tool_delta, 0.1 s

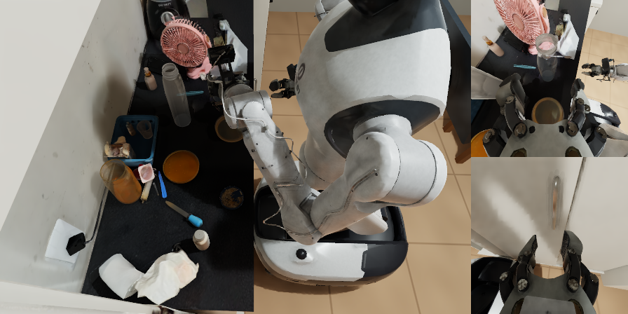R 162 970 889, -98 17 -11, -11 0 99, 49. L -32 648 637, -25 47 85, 96 -1 29, 89. Camera 1216, 0 87 49, 100 0 0

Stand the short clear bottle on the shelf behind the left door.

R500500500500500500502 L508501505500499502501
